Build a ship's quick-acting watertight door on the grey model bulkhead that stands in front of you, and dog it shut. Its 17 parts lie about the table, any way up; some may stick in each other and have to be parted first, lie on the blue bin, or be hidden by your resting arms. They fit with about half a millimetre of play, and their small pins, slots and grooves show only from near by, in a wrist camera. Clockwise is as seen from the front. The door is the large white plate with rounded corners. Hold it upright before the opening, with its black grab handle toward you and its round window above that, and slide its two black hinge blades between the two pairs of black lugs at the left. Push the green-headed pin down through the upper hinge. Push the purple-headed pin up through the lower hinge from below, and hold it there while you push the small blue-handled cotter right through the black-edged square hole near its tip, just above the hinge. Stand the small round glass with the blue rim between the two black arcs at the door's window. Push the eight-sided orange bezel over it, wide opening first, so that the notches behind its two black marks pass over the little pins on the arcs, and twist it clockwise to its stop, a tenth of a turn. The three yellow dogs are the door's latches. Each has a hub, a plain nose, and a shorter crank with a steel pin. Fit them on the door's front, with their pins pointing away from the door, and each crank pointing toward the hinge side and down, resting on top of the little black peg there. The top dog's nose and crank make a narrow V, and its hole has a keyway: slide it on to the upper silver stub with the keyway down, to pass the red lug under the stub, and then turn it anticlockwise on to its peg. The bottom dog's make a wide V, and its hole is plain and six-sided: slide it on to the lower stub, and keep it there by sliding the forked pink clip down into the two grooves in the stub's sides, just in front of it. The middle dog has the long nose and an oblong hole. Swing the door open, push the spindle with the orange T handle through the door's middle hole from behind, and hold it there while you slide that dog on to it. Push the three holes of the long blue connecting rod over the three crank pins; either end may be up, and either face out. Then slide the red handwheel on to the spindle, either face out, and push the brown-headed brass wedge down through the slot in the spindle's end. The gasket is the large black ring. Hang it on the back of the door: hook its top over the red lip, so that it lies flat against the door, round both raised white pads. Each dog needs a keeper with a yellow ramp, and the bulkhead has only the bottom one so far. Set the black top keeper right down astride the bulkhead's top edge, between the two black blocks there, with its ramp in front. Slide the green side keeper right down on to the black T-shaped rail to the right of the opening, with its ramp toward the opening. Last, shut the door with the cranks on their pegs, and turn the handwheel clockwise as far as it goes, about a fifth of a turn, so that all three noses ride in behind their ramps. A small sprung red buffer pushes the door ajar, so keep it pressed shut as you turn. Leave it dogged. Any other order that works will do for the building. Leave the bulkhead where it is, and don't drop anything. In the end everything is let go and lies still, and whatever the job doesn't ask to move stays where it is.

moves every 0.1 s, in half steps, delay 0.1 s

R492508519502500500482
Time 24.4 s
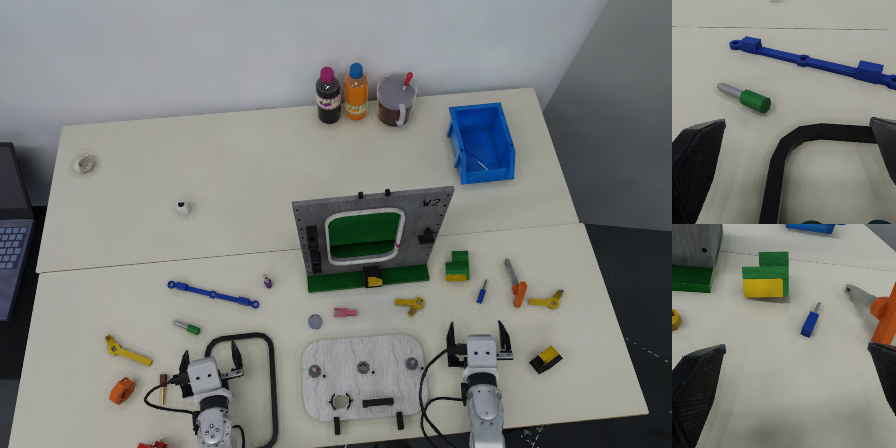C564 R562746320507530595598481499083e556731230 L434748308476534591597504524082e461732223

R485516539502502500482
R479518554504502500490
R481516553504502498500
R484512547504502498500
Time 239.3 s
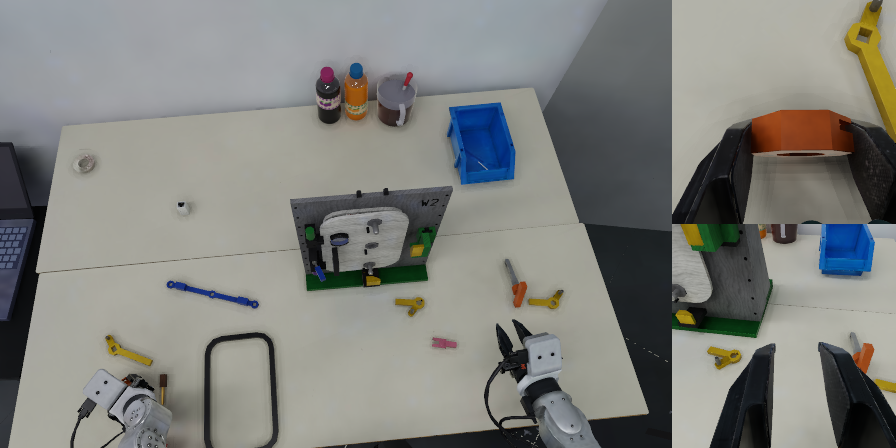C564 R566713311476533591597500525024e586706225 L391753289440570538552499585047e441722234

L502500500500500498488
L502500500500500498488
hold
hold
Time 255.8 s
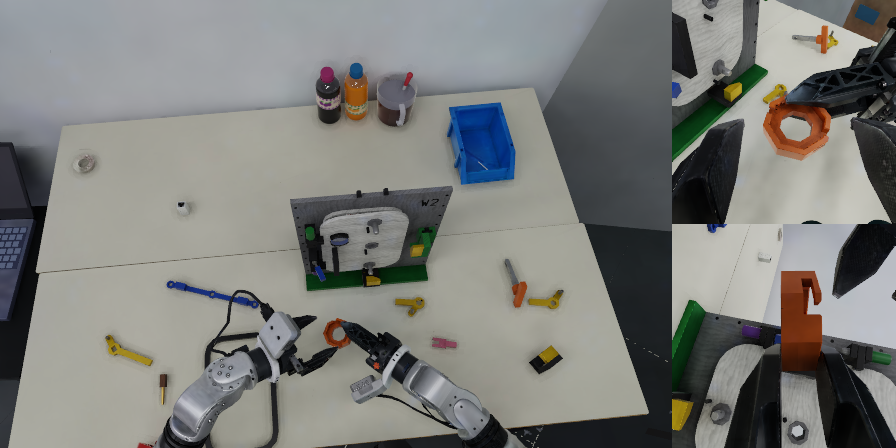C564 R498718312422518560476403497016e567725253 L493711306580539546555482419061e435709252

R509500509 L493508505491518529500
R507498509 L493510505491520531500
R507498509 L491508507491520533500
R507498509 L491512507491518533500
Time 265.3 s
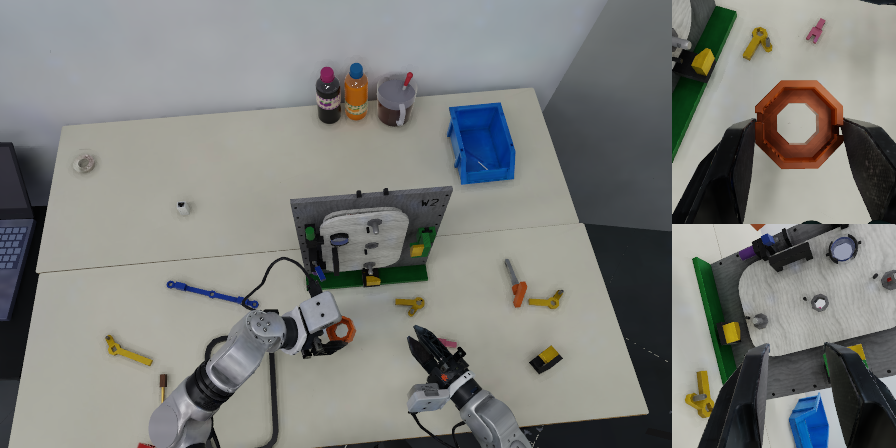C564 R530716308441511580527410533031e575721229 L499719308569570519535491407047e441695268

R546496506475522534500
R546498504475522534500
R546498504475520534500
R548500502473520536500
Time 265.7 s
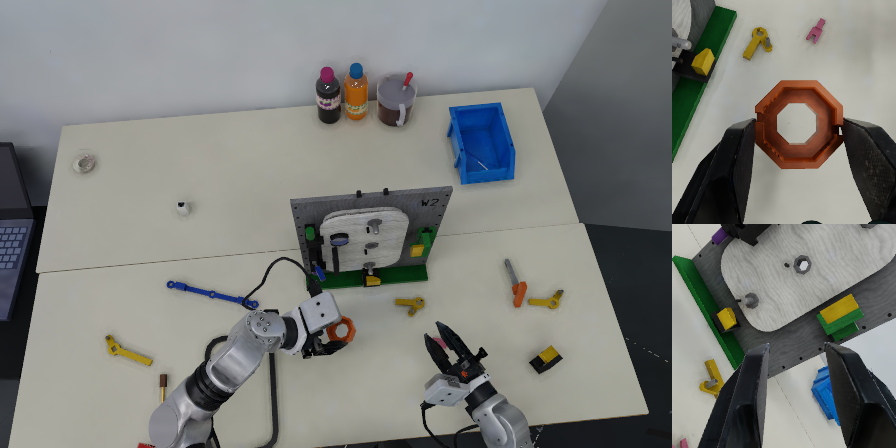C564 R537715309449511585547421539031e573722226 L499719308569570519535491407047e441695268

R548500502473520536500
R546500502473522536500
R546502502473522534500
R546502502473520534500
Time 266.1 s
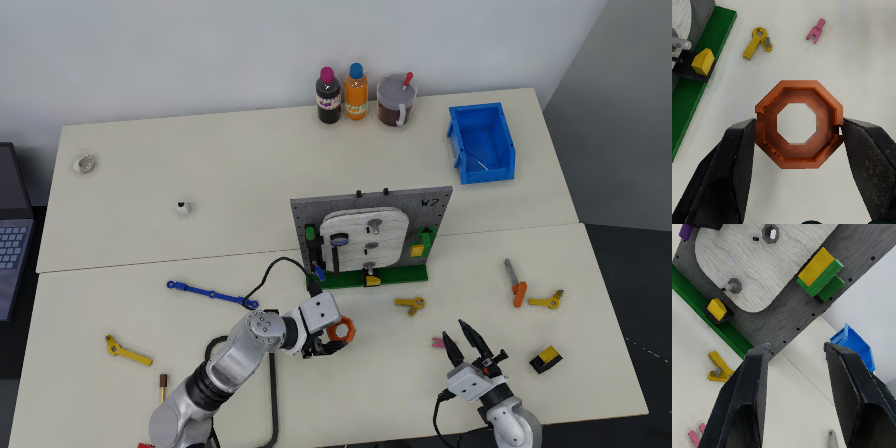C564 R545714309458514589567439542031e572723225 L499719308569570519535491407047e441695268

R546502502473520534500
R548504502473520536500
R546504502473520536500
R548506502471520536500
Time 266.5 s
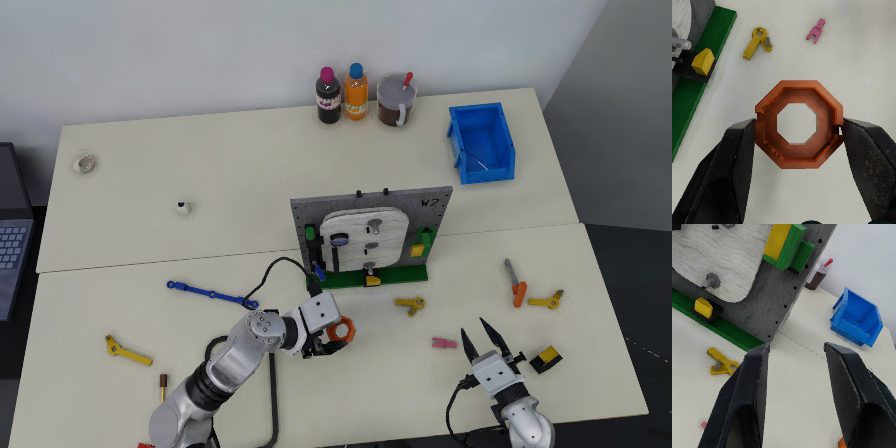C564 R553713310466519592583460539031e571724227 L499719308569570519535491407047e441695268

R530508499480514524500
R526510498480512520500
R526508498482512521500
R530506501482512521500e514492521
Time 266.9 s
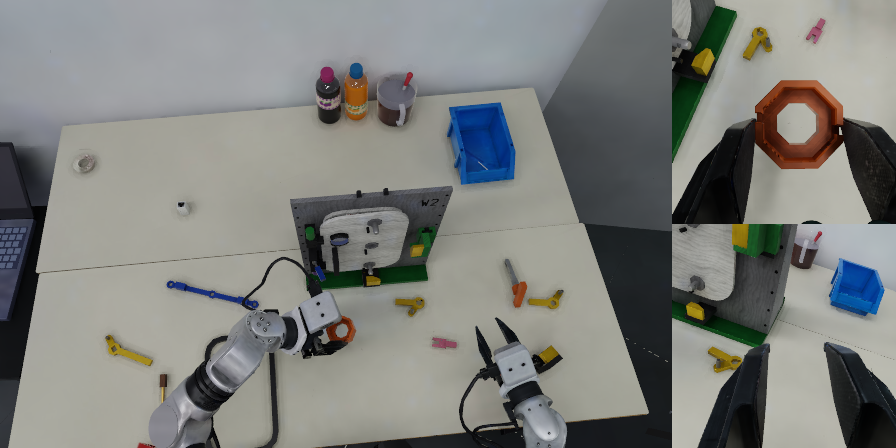C564 R559712311471524592591478535031e572724232 L499719308569570519535491407047e441695268

R522508500487510515500e513490507
R518508502487508513500
R516508501489508513500
R520506502487508513500
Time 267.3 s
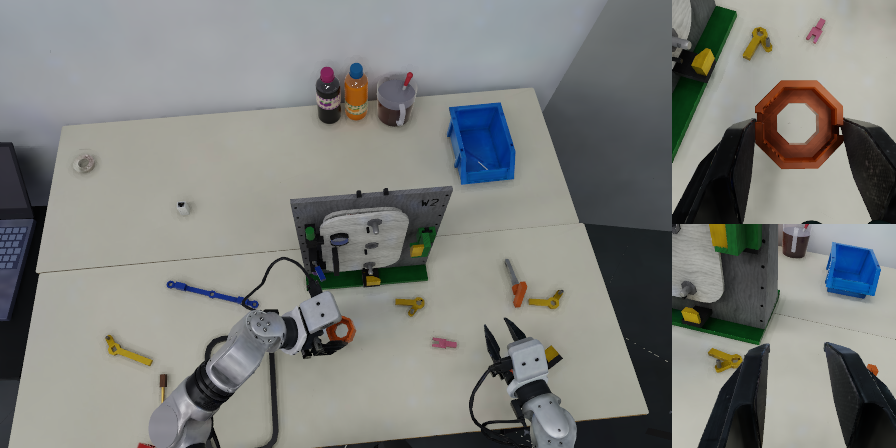C564 R562712311474528592595489531031e573723235 L499719308569570519535491407047e441695268

R522508500487508515500
R522508500487508515500
R518510500489506511500e514488499
R510508501493504505500e513490493
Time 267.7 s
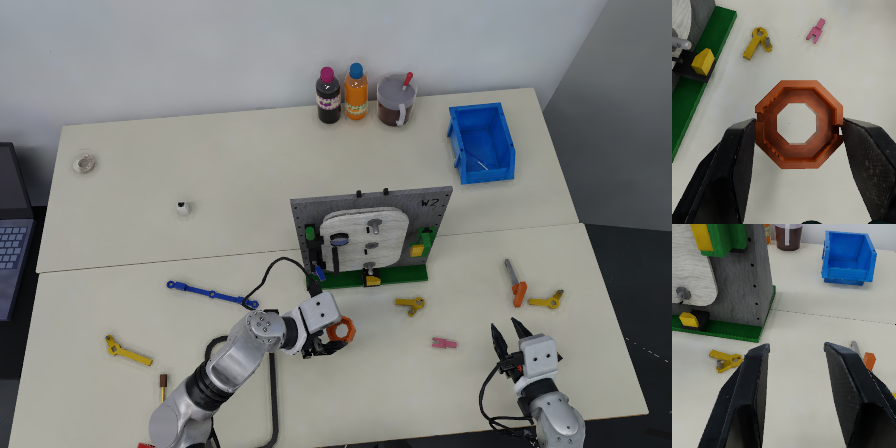C564 R566712311476532592597498526031e574723238 L499719308569570519535491407047e441695268

R504506500496502504500
hold
R502504502
R502506502
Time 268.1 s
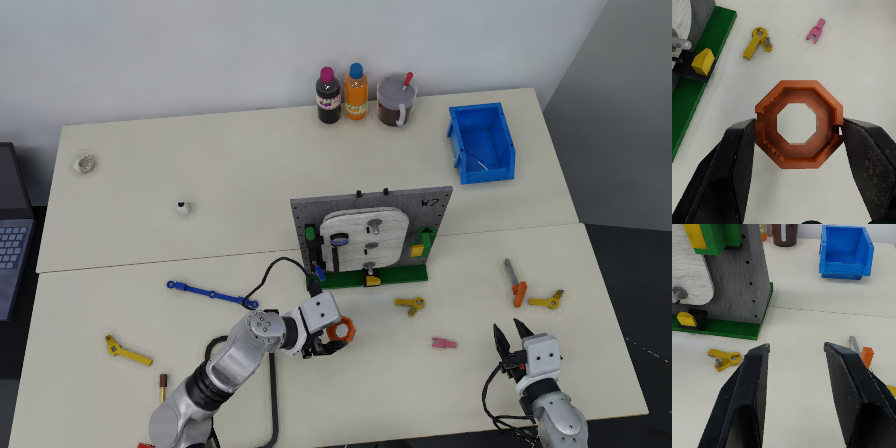C564 R566712311476532592597499525031e575722238 L499719308569570519535491407047e441695268

R502506500
R500504500
hold
hold
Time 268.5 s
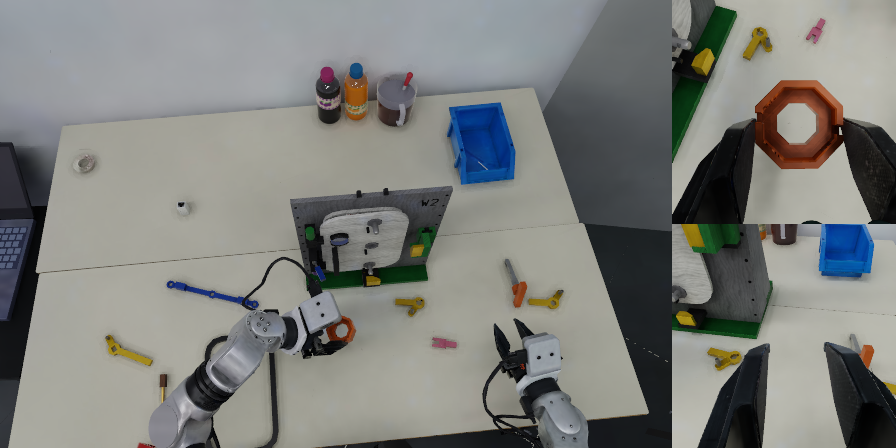C564 R566713311476533591597500525031e575722238 L499719308569570519535491407047e441695268

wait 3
R500500500500500500531 L501498494489500489490
R500500500500500500531 L499498488478498476490
R500500500500500500518 L501492484471498467490
Re509490487 L506484480471500463490
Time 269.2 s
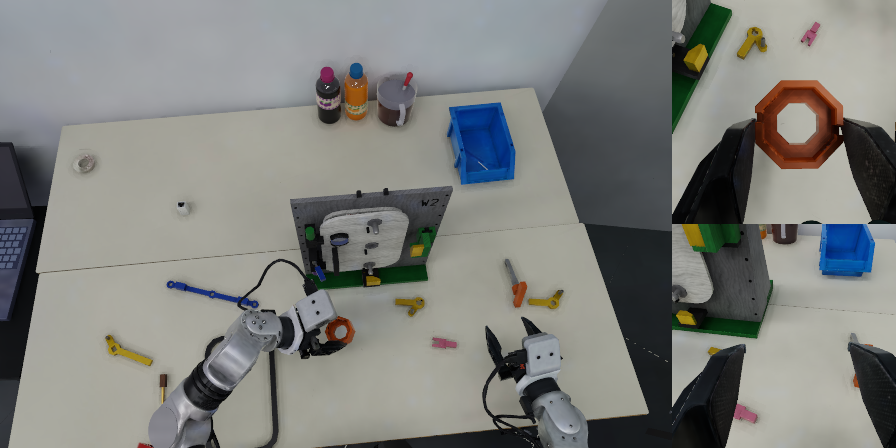C564 R566713311476533591597500525060e575722237 L498719308573566515535481408047e441696267

Re514488483 L508482481471500463490
L508482479471500463490
R498496502 L508482479471500463490
L508480477471500463490
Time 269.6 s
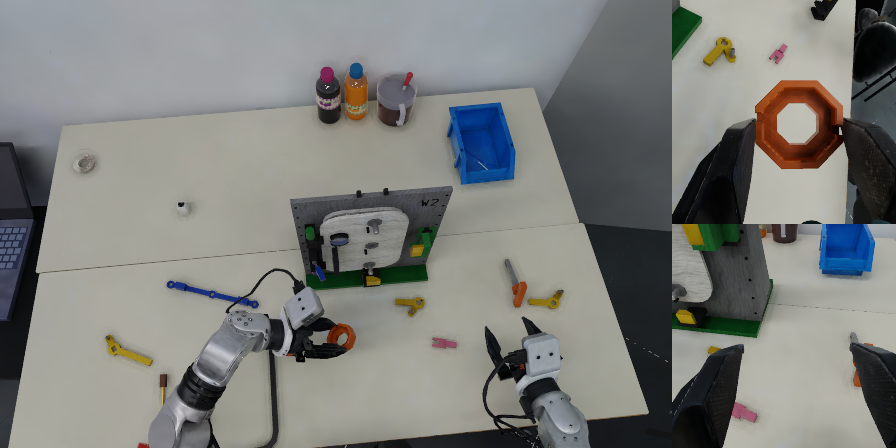C564 R566713311476533591597500525061e577721236 L499718304585552505530459414047e440700265

L510480477469502463490
Re511488485 L510478477469502461490
Re511488485 L508482477469502463490
L506482476469500463490
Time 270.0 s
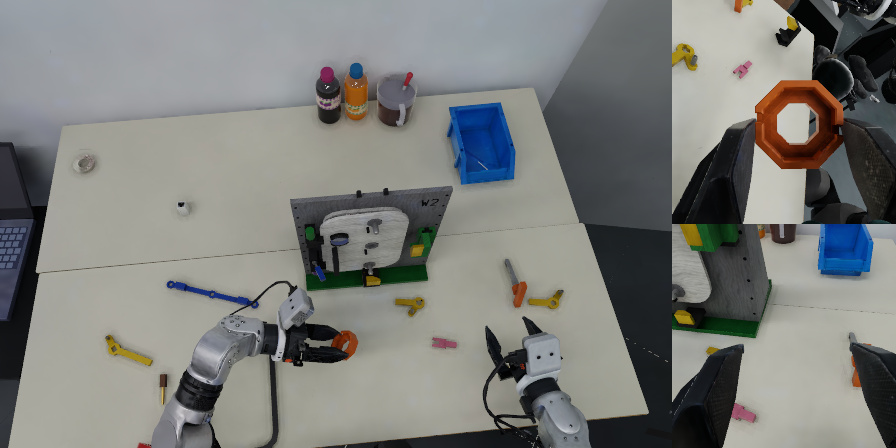C564 R566713311477533591597500525061e577720235 L500716301594533498520438424047e440704263

L506480476469502463490
L506478476469502461490
L506478476469502461490
L506480476469502463490
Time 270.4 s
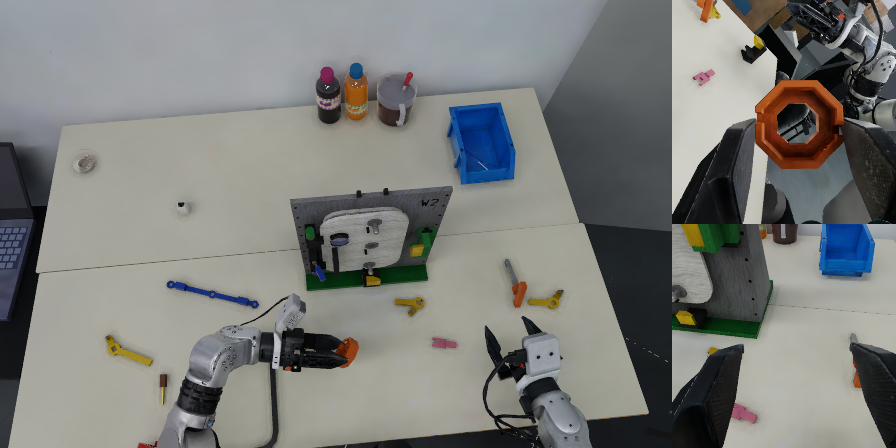C564 R566713311476533591597500525061e578719235 L501714297599509495504421439047e441709261

R504488518505502486500 L503482484480502474490
R507476537513504471500e521478518 L503486490491502487490
R506466547517506461500e524472526 L501490494497502494490
R504464545520506460500 L503494492
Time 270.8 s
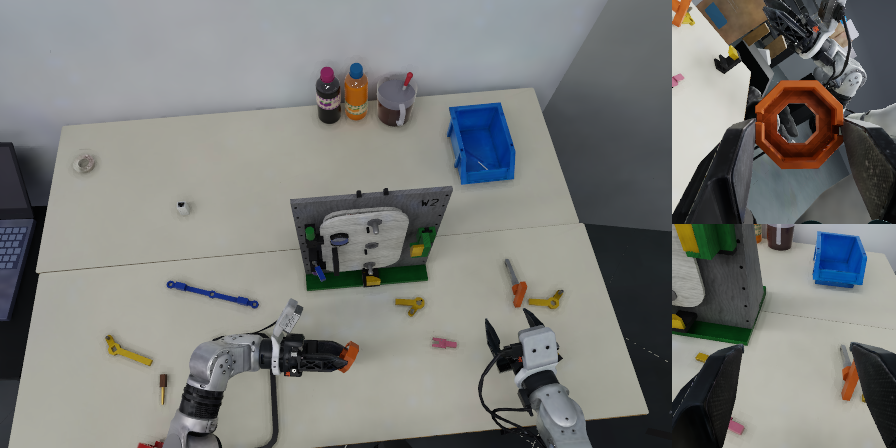C564 R566710314480531593596489525061e580717237 L501712296600500495497417445047e441711259

R500458542522506460500 L503496492
R501456538524506460500 L503496494
R497452534524504460500 L503496494
R493448532526504460500 L502498496
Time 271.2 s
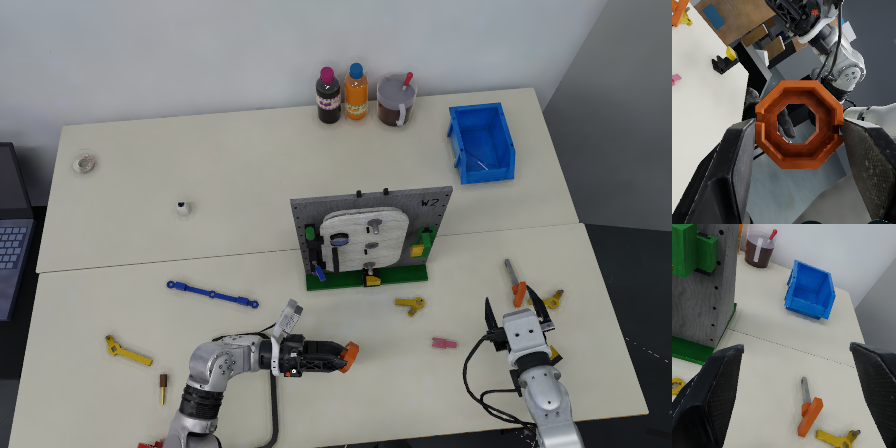C564 R566704322489524597591463520061e583712242 L501712296600498495496416446047e441711259

R489446529526504460500 L502498496
R486444525528502460500
R482442521528502460500
R480442516529502462500
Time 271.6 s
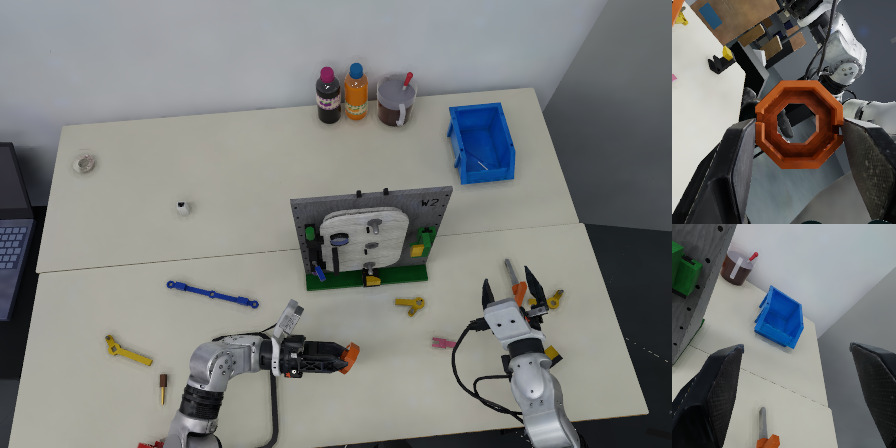C564 R564695327493512599579441513062e586707247 L502712295600497494495416446047e441711259

R477444512527500464500e513460517
R479452508525500470500e511462513
R481458506522500476500
R490470503515500487500
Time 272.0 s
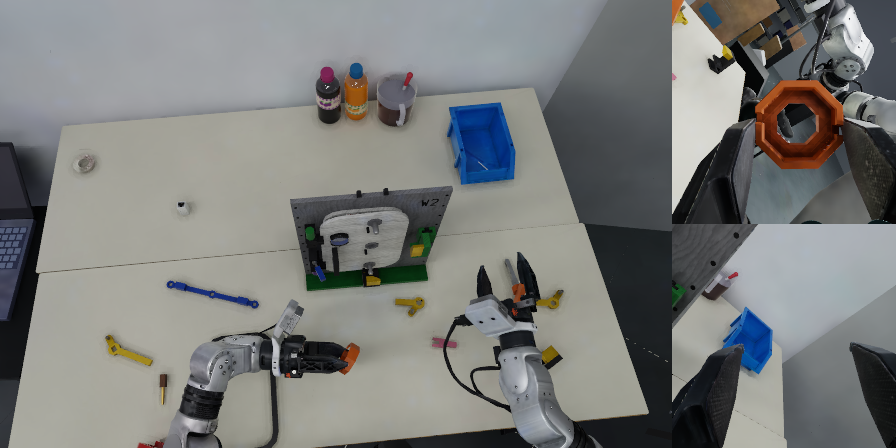C564 R560688329494500600566425504062e588701250 L502712295600497494495416446047e441711259

R492472501515500487500
R494470499515500487500
R492466501515500485500
R492466499515500487500
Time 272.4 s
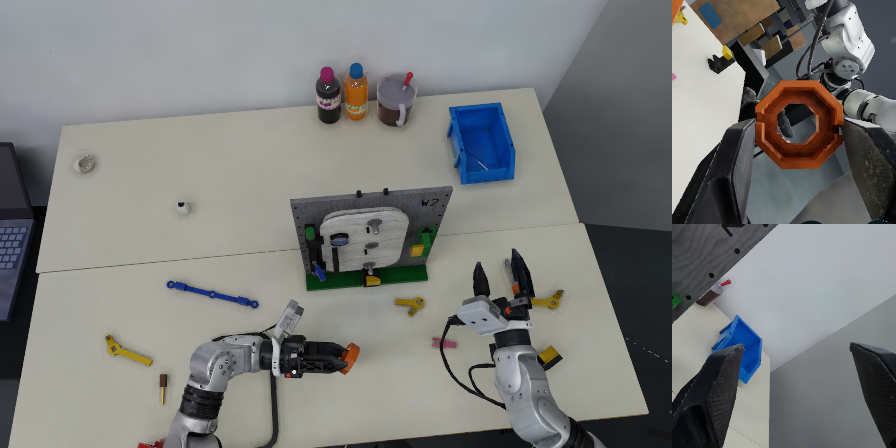C564 R558685330492495600559419500062e588699251 L502712295600497494495416446047e441711259

R490470499515500487500
R490470499515500487500
R492470499513502491500
R498476500510502495500
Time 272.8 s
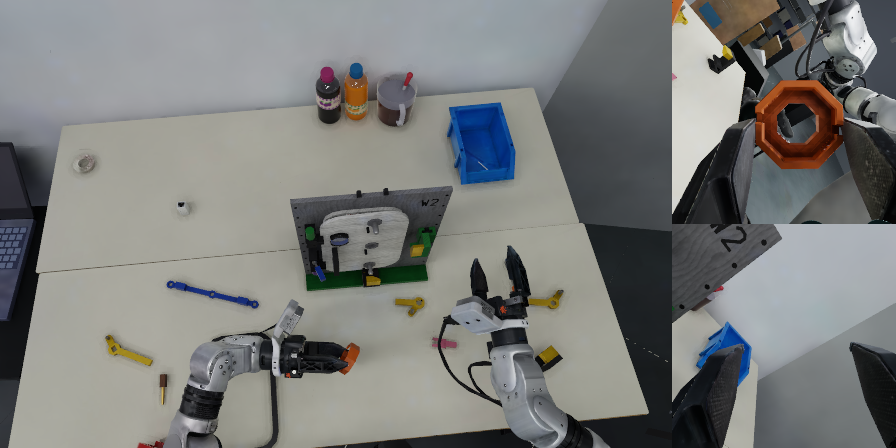C564 R556683330491491599554416497062e588697252 L502712295600498494495416446047e441711259

R502482498508502497500e502488500
R504484498506502499500e504488498
R504486500
R506488501
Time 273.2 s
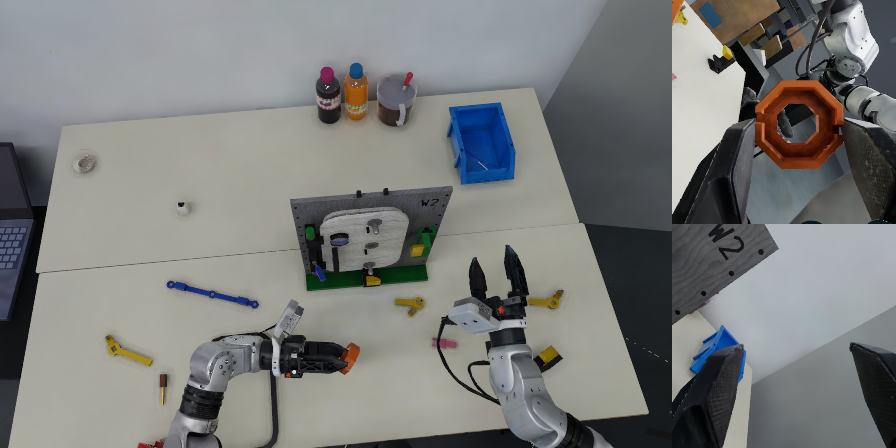C564 R555682330490489599553415496062e588696252 L502712295600498494495416446047e441711259

R506488501
R504488500
R504494500
R502494500
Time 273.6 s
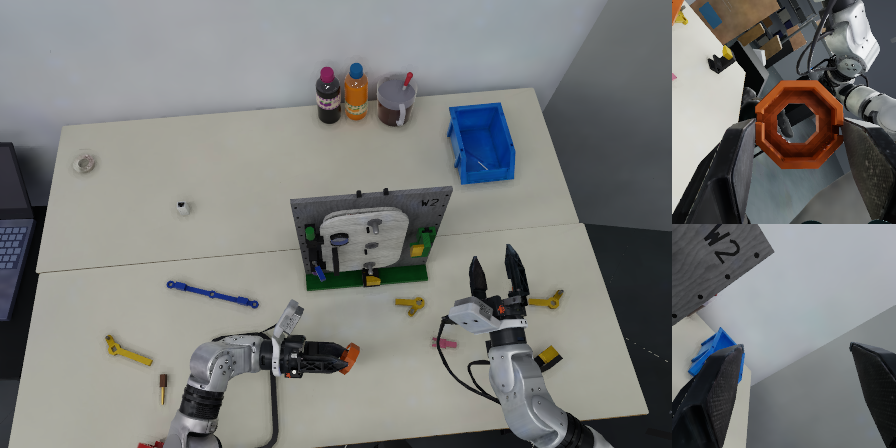C564 R555681330490488599553415495062e588696253 L502712295600498494495416446047e441711259

hold
hold
hold
R486486499509498487500
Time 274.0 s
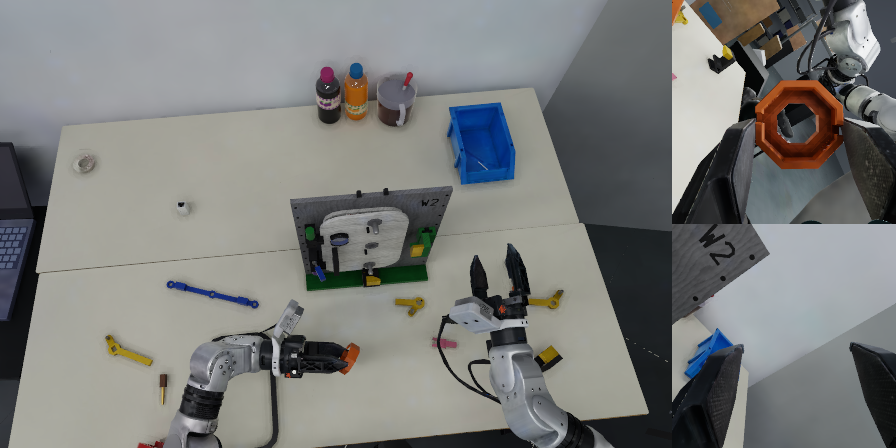C564 R555680330491487599553415494062e588695253 L502712295600498494495416446047e441711259

R470472497518496474500
R456464494525494464500
R453468492525494464500
R447478487523492464500
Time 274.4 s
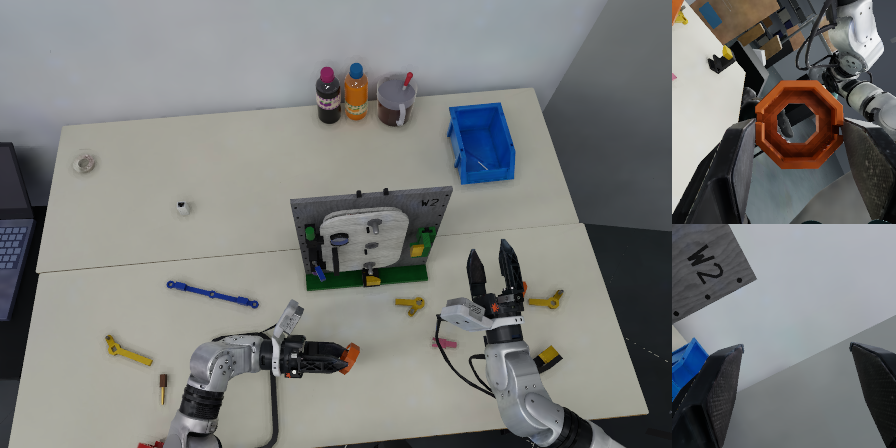C564 R551674330487477597540410484062e588691255 L502712295600498494495416446047e441711259

R447480485523492464500
R447484483523492464500
R447486481523492464500
R446492479523492464500
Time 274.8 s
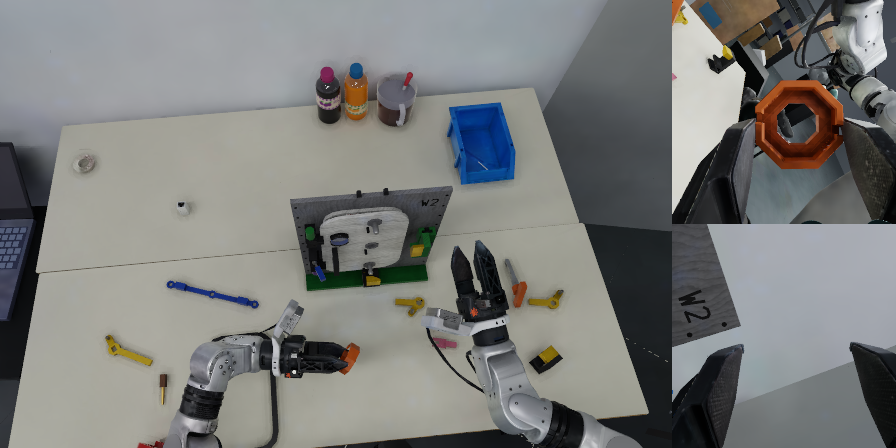C564 R541668327475465590519407469062e587687258 L502712295600498494495416446047e441711259

R446496479523490462500
R444504477521490462500
R444508475521488462500
R442510471521488462500
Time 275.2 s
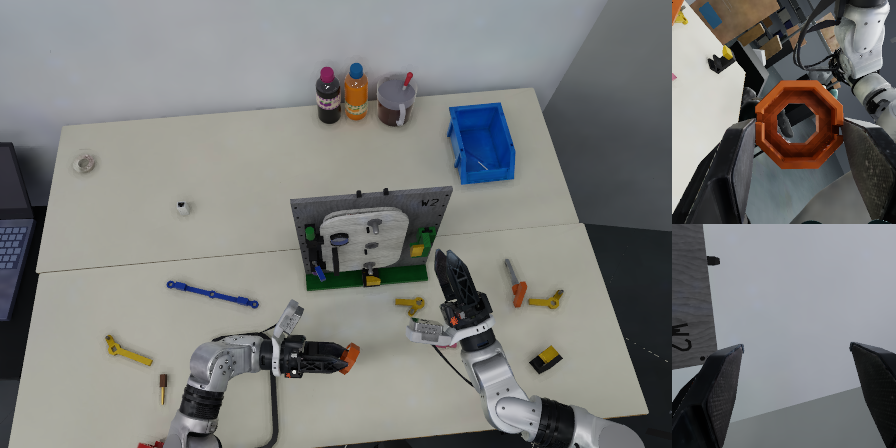C564 R533666324463460584502410457062e586685260 L502712295600498494495416446047e441711259

R443514469521486462500
R445518469521486462500
R445524467519486462500
R449530467519486462500
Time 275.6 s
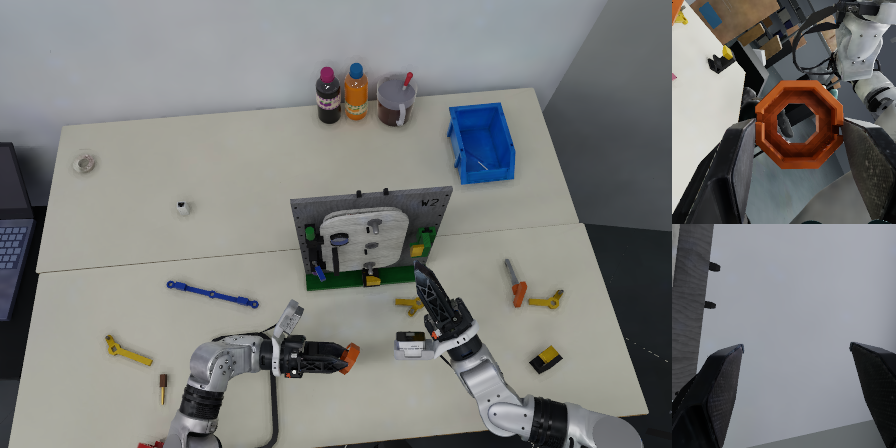C564 R522668317444459572485419443062e586684262 L502712295600498494495416446047e441711259

R451534466519486462500
R453540466518484459500
R457542466518484459500
R461548466516484459500
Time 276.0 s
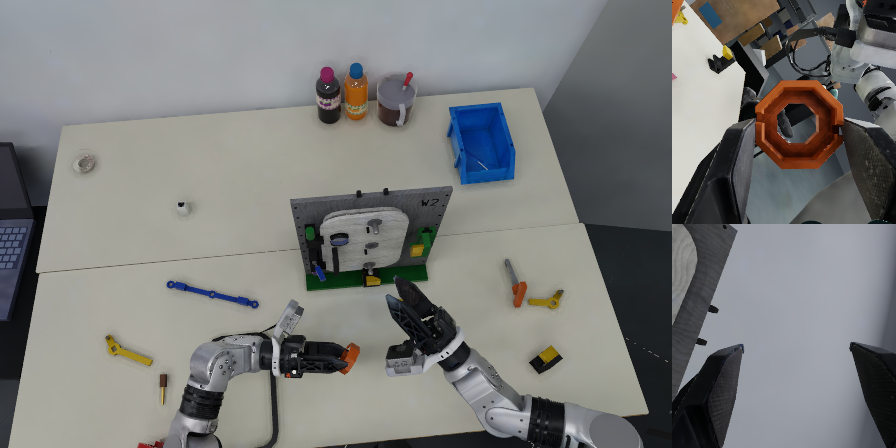C564 R515672312432465564474430434062e586683262 L502712295600498494495416446047e441711259

R463552465516484459500
R469558465514484459500
R473562463514484459500
R481566464512484459500
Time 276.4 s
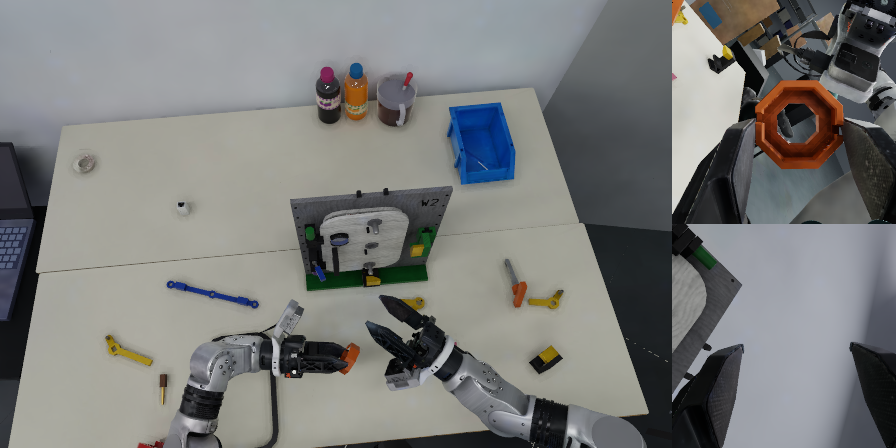C564 R509681306419477554466445424062e586682261 L502712295600498494495416446047e441711259

R485570465510484459500
R491576465508484459500
R495578463506484458500
R503574468505486462500
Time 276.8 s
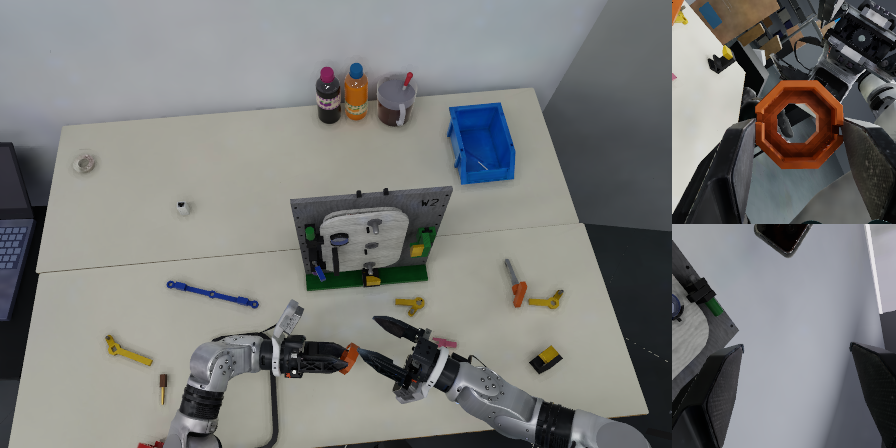C564 R507693300410497543461462416062e587680258 L502712295600498494495416446047e441711259

R506566472503488468500
R506554476500490474500
R504538482500494482500
R505532486497494486500
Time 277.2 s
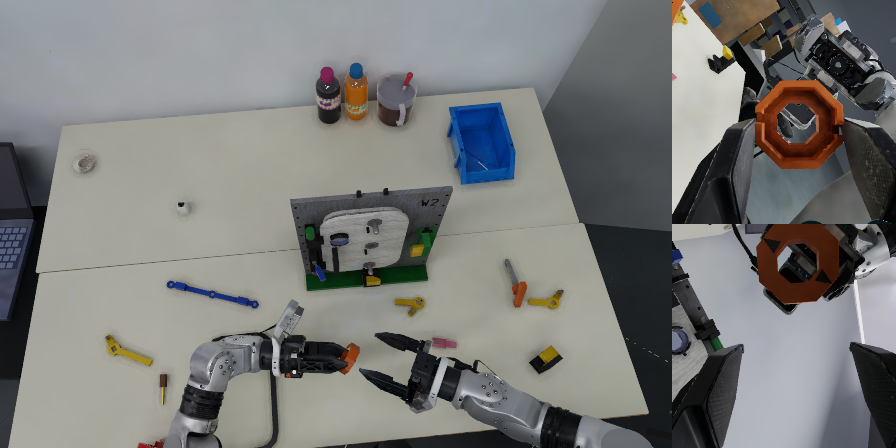C564 R508702296408511538460471413062e588679256 L502712295600498494495416446047e441711259

R505528486497496490500
R507526489497496490500
R505524488497498492500
R505522490497498492500
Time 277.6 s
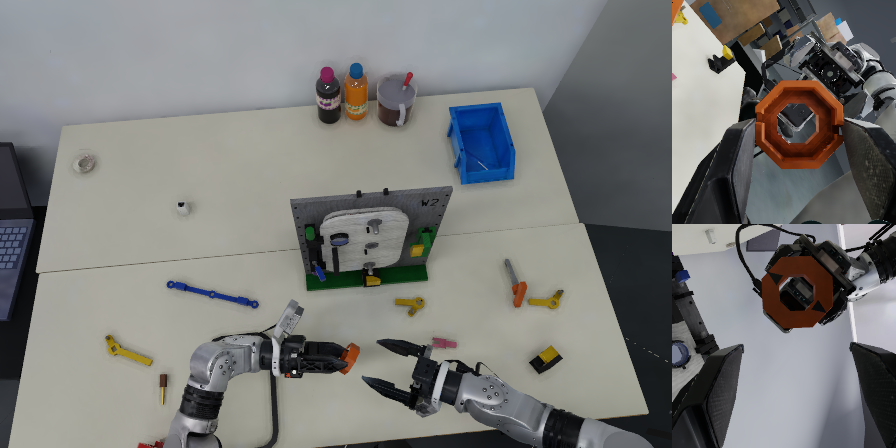C564 R509705294408517536461475411062e588679255 L502712295600498494495416446047e441711259

R505522490495498492500
R505522490495498492500
R503518490497498494500
R501512494
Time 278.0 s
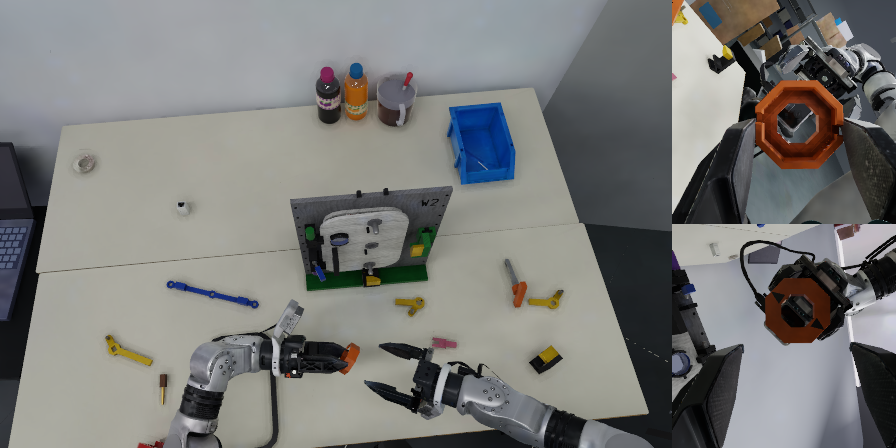C564 R510708293409522534461477411062e588678255 L502712295600498494495416446047e441711259

R500508496
R500506496
R500506496
R500506496
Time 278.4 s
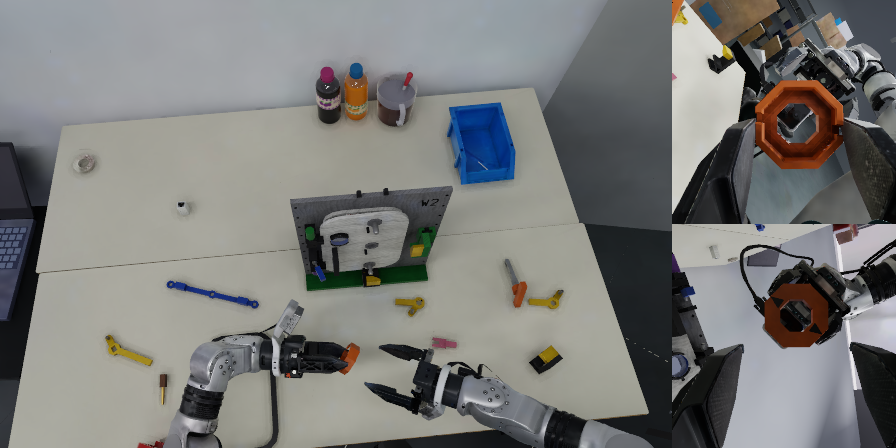C564 R510709293409523534461478410062e588678255 L502712295600498494495416446047e441711259

R500504498
hold
hold
hold
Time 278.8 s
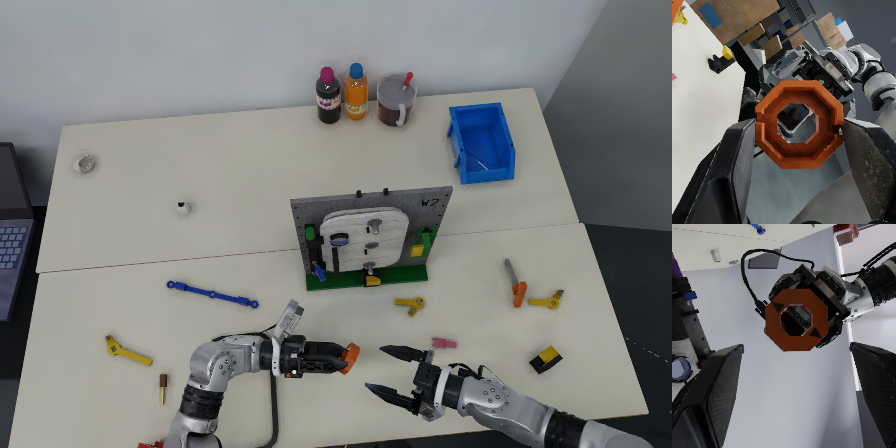C564 R510710292409523534461477411062e588679255 L502712295600498494495416446047e441711259

R484502503498500502500
R473502508
R471504509498500502500
R485502511
R489502511
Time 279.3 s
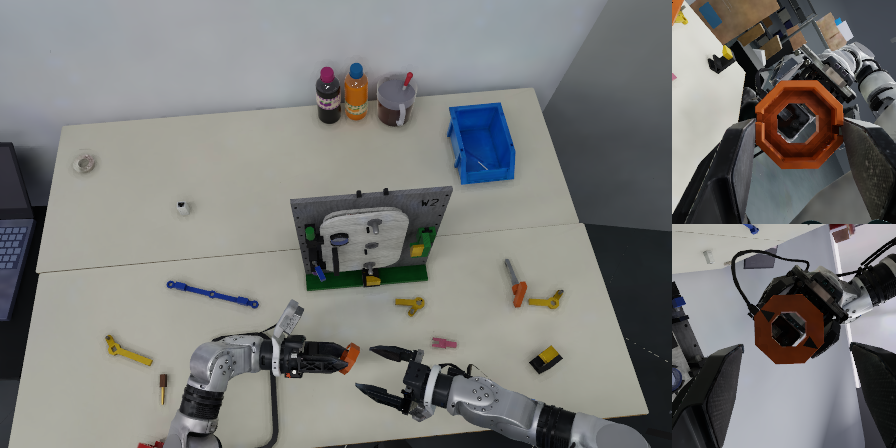C564 R506710292408522532462474411062e587681258 L502712295600498494495416446047e441711259

R489500513
R485500513
R485502511
R485502511
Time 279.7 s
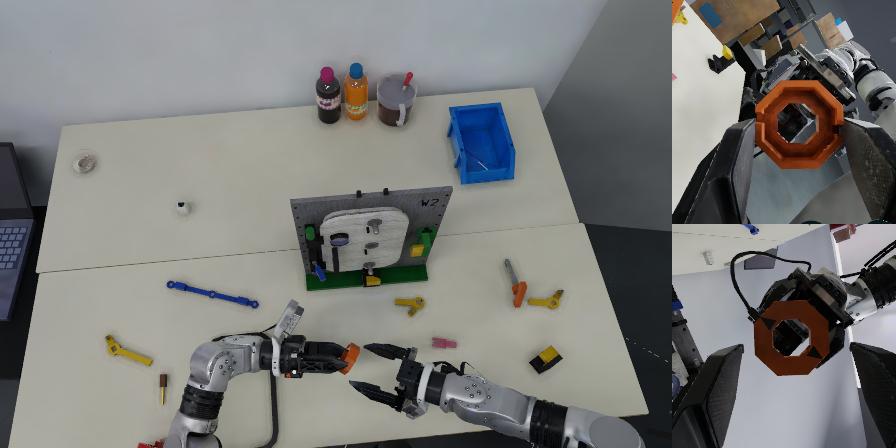C564 R503711294408522533462474411062e586684261 L502712295600498494495416446047e441711259

R487500511
R493498509
R497498508
R499496506
